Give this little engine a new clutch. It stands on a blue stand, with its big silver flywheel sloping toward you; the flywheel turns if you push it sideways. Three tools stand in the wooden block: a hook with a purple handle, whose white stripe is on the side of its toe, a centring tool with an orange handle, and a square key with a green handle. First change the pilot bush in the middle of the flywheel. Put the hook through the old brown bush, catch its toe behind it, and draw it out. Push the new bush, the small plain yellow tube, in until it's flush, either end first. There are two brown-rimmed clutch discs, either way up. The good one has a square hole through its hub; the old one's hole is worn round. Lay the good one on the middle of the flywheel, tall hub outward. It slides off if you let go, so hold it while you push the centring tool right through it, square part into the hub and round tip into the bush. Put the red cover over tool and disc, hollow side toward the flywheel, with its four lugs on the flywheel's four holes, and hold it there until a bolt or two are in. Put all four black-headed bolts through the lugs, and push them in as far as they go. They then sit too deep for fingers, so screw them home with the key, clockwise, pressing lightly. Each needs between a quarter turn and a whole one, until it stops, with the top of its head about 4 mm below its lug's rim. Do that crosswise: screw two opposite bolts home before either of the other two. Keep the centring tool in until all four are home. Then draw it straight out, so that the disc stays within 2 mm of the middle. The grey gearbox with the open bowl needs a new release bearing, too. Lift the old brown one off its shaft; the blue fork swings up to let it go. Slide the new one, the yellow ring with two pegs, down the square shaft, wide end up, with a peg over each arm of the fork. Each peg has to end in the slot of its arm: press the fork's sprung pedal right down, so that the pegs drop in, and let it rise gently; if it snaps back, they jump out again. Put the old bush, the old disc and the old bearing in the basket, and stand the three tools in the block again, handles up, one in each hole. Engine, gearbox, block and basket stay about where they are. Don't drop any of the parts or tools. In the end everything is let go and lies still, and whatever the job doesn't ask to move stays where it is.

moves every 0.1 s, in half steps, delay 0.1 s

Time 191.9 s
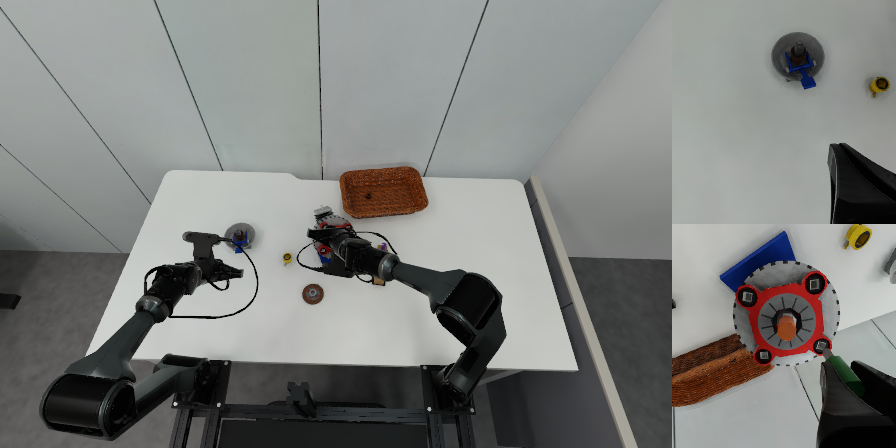C558 R501713374475573563406466503018 L426716347505588548599499490000

R498508511488534532490
R497508510493518517490
R498508508497506505490
R498508508
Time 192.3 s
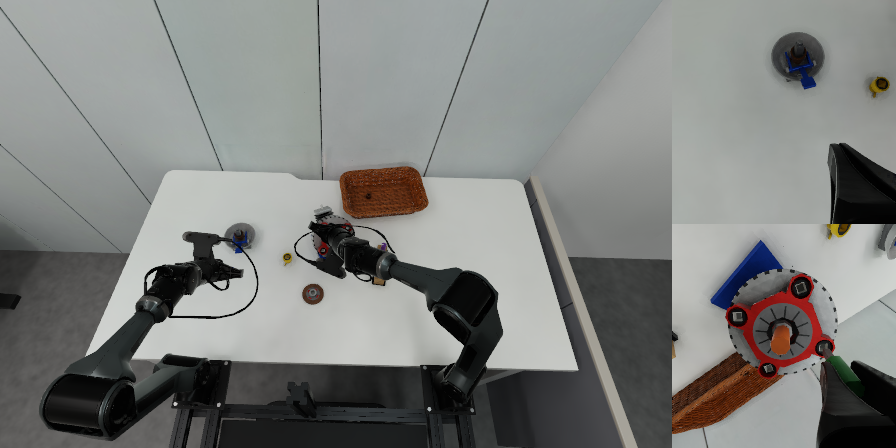C558 R500715376475573563413454519018 L426716347505588548599499490000

R499506506
R500504504
hold
hold
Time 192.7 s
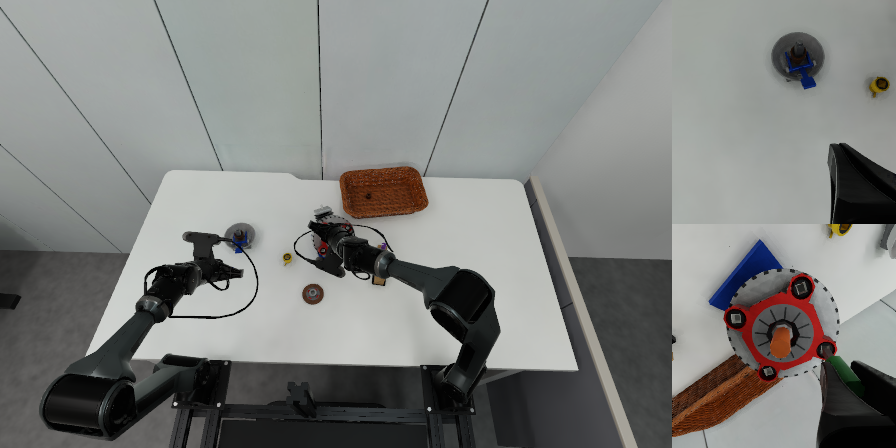C558 R500716376475573563413454519018 L426716347505588548599499490000

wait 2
R498500499
R497502498501498498490
R497502501
R498504503
R497504505
R496506507
R497504505491524523490
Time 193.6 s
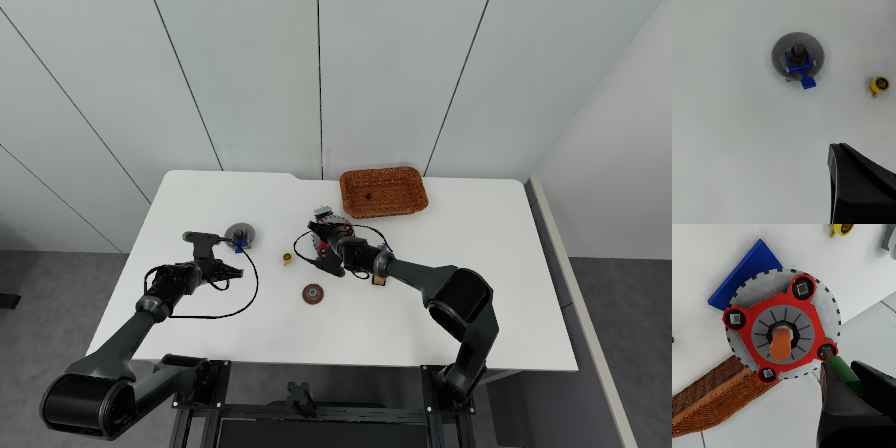C558 R500716377475574563413454518018 L426716347505588548599499490000

R498502503482548547490
R499502502474566564490
R500502500471574569490
R500502500470576571490
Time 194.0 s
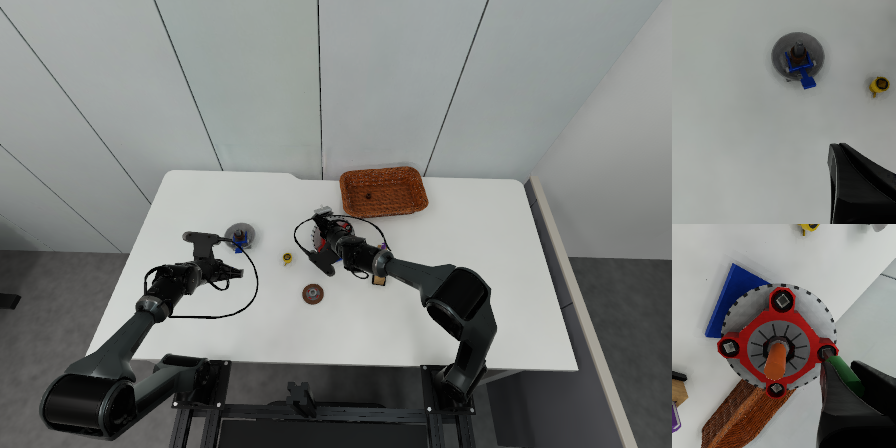C558 R499717377472573563440436548018 L426716347505588548599499490000

R502500501470576571490
R500500500470574571490
R498498499470574571490
R500498500468574570490
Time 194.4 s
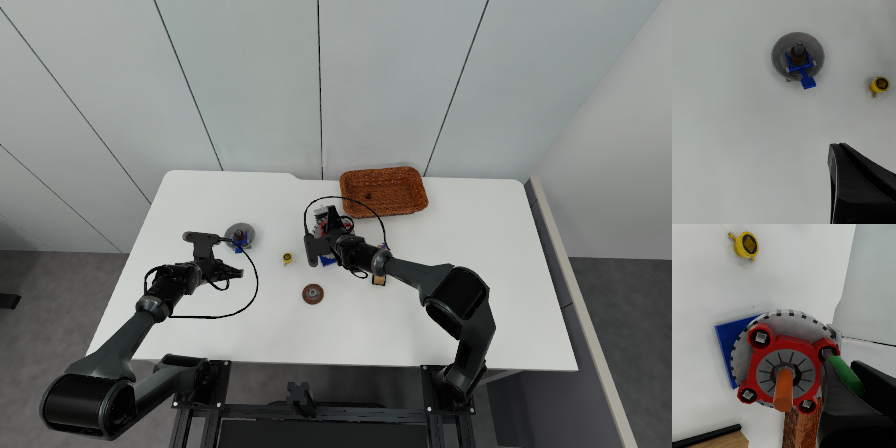C558 R499718377470572563494433574018 L426716347505588548599499490000

R503500499468576570490
R503500499469576572490
R503500499469578572490
R503500502470578571490
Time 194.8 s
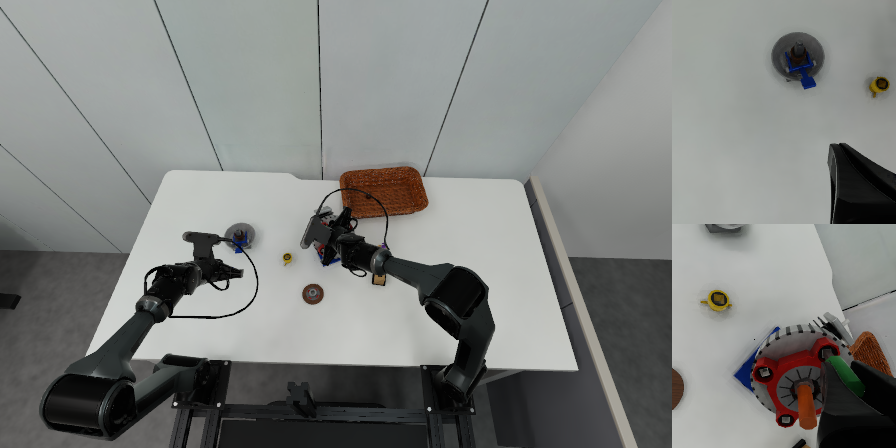C558 R498718376469570564549454574018 L426716347505588548599499490000

R503500502468576570490
R503500502469576572490
R504500500470576571490
R503498499470576571490
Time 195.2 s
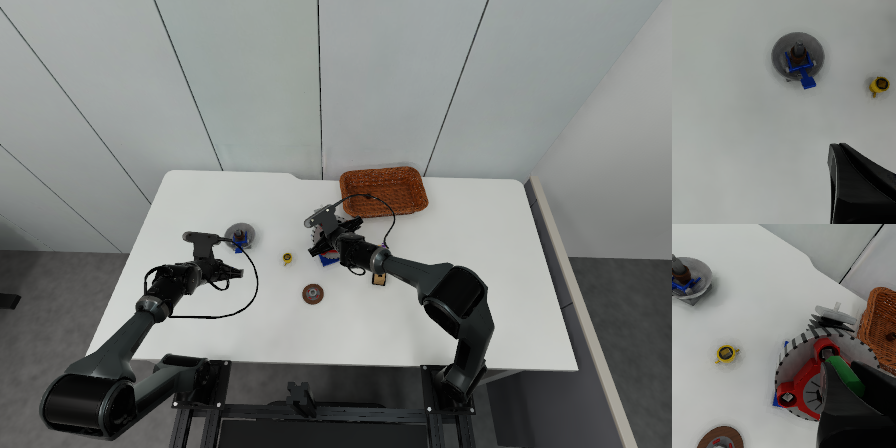C558 R497718376469569566587492548018 L426716347505588548599499490000

R504498500468576570490
R503498499469574572490
R501498498469574572490
R501498498469574572490
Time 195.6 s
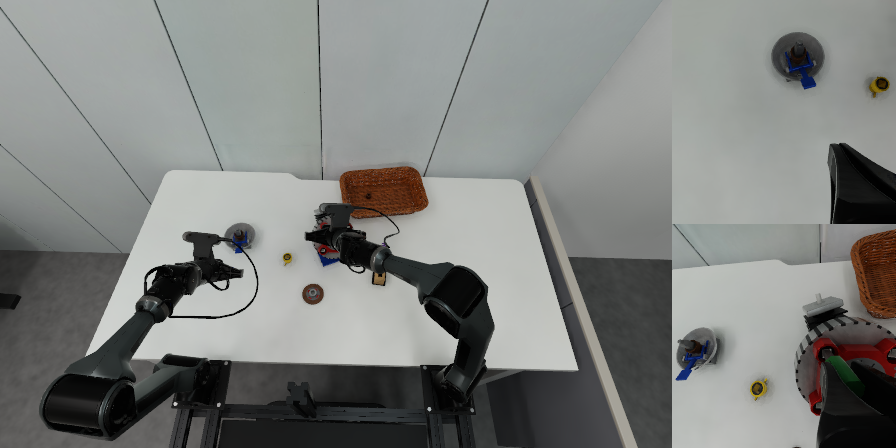C558 R496717377471568568594534506018 L426716347505588548599499490000

R501498498469574572490
R500500500500500500490
R500500500500500500490
R496502495501494494490
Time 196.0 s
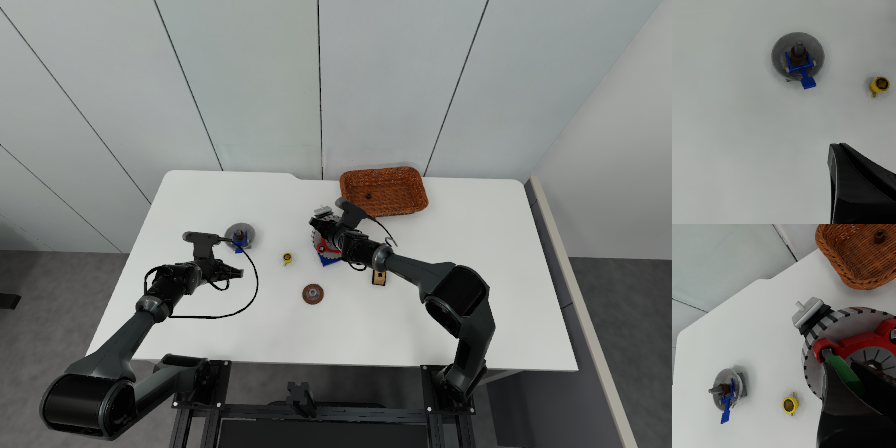C558 R497717378473568569587548487018 L426716347505588548599499490000

R496502495
R496502495
R496500495
R496500495
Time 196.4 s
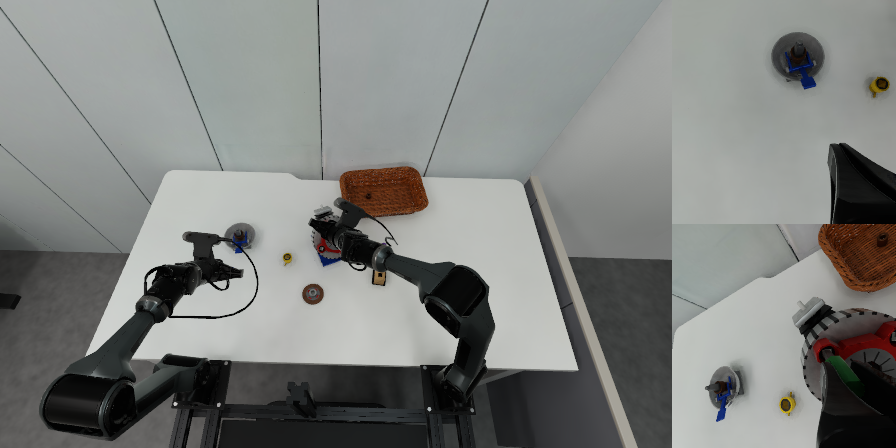C558 R497717379474568569586549484018 L426716347505588548599499490000

R498498492504488489490
R499496490508478479490
R504484474507480481490
R509470461504486489490
R514468453500476496490
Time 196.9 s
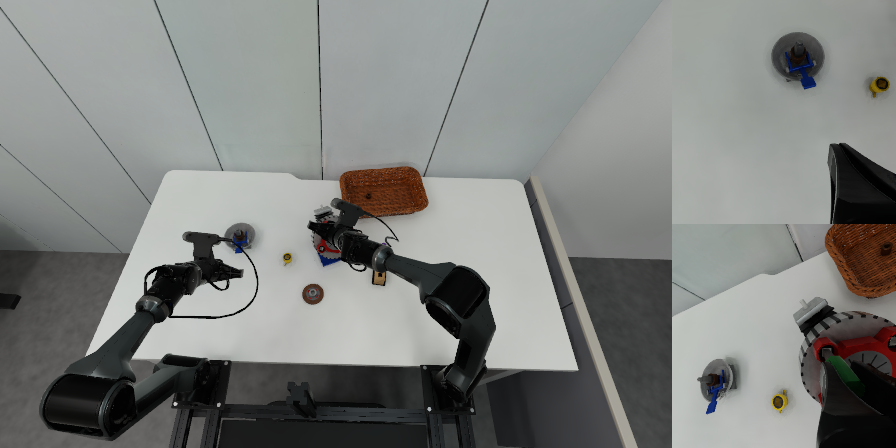C558 R497715376473568568590543493018 L426716347505588548599499490000

R519470456497464498490
R525472461500456500490
R530472464506454501490
R534474469515458502490
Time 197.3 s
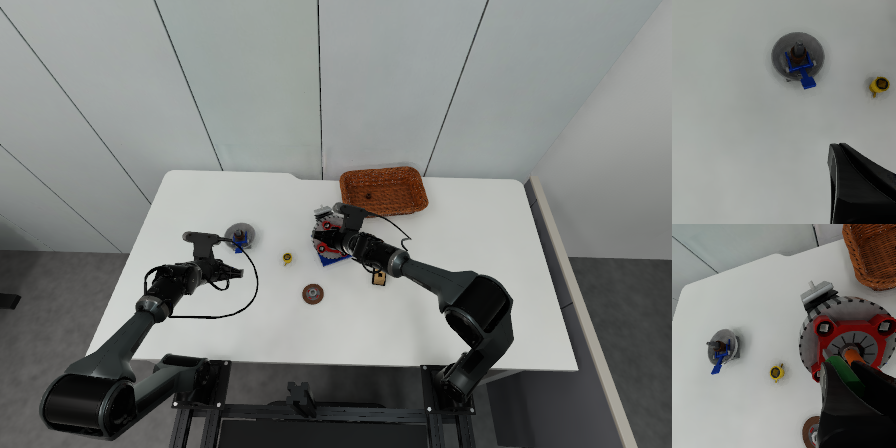C558 R500711368459569559590542512018 L426716347505588548599499490000

R535476472522460501490
R536480477529466498490
R537482480532472498490
R535486484538476494490
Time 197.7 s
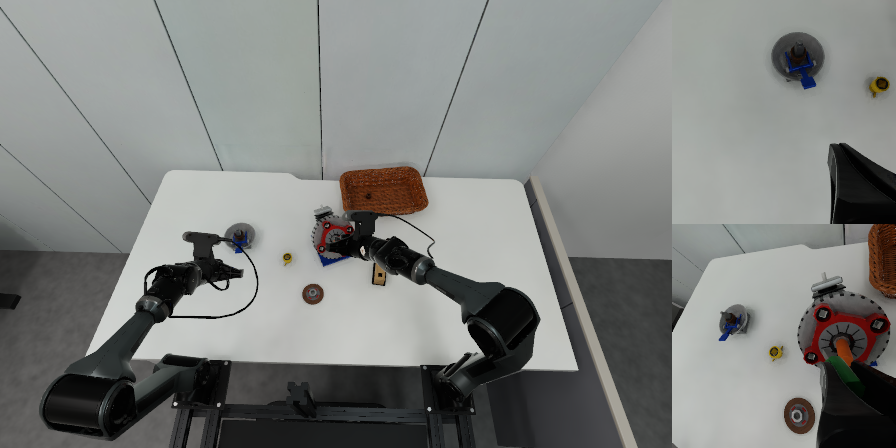C558 R506710363448564557585539535018 L426716347505588548599499490000

R534490485543480493490
R530496488541480485490
R526500487538482478490
R525506489535484472490
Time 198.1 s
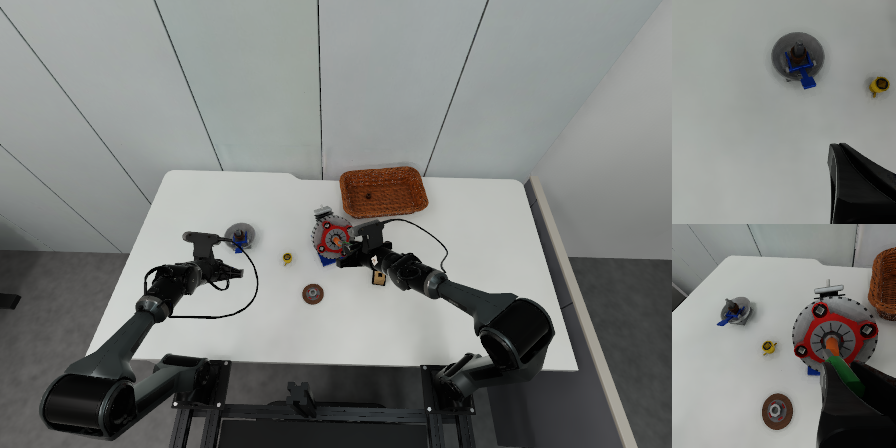C558 R510711359444556561581524553018 L426716347505588548599499490000

R524512491531488467490
R519518491528488463490
R517522491526486460490
R516526493523486458490
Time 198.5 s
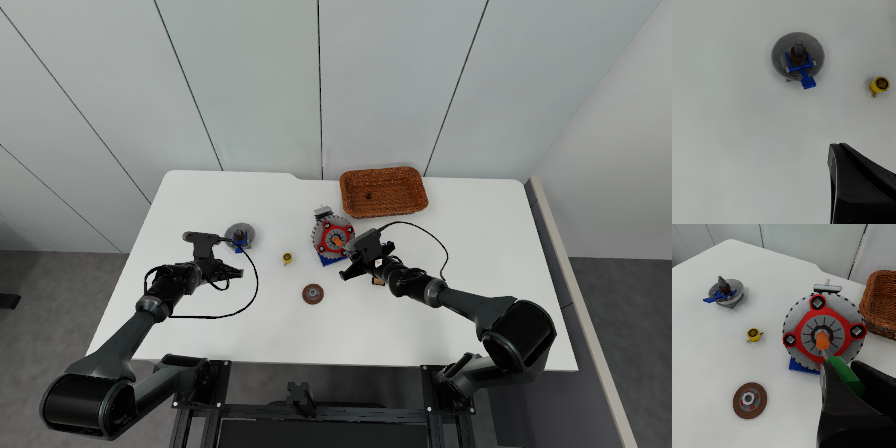C558 R513715357449557564578500562018 L426716347505588548599499490000

R513532494520486454490
R511540493516486449490
R512544491511486446490
R510544492507486444490
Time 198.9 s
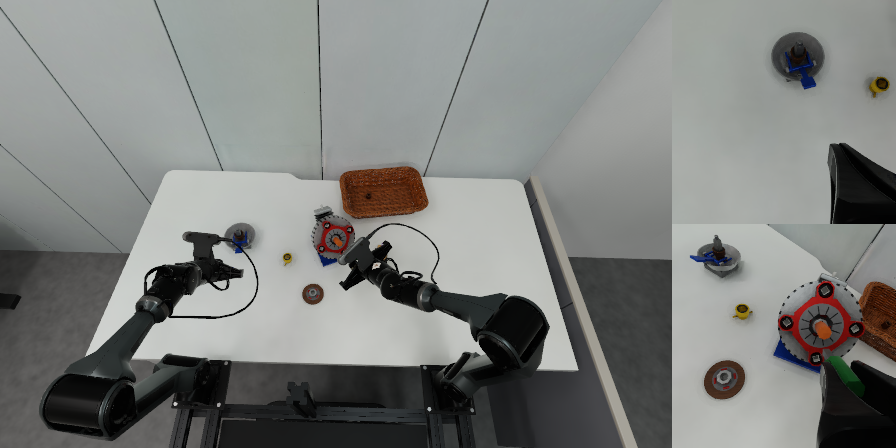C558 R514720356458563565568475569018 L426716347505588548599499490000

R506542494506486443490
R501542510502490462490
R502542524500496479490
R499530525501500494490
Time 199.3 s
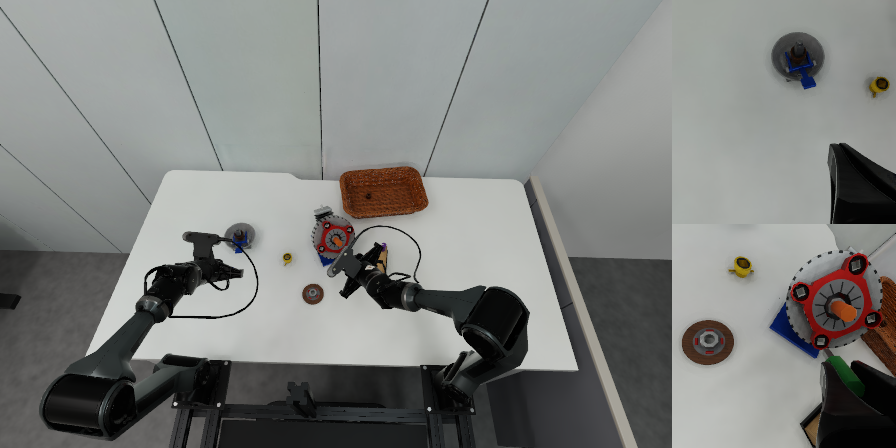C558 R514728356468571563555460573018 L426716347505588548599499490000

R500518523
R501510519
R501510519
R504506514
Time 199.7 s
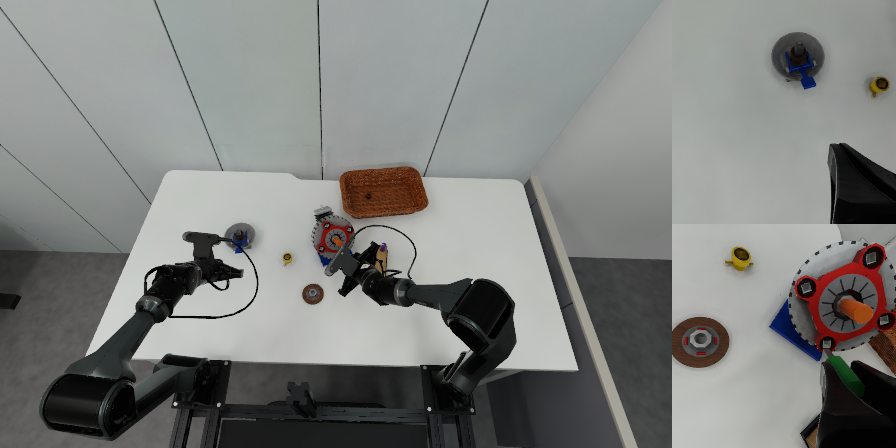C558 R513731358469571563554459573018 L426716347505588548599499490000

R506502510
R505500507
R506500506
R506500506
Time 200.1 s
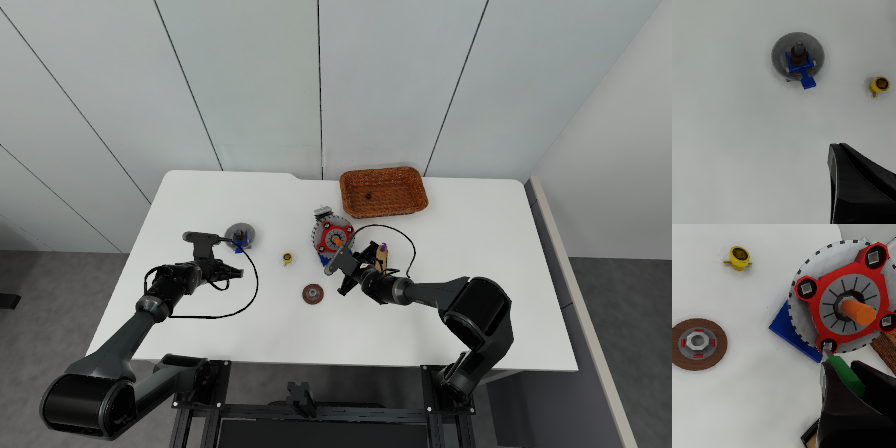C558 R512731359469571563555459573018 L426716347505588548599499490000

R506500506
R507500504
R505500503
hold
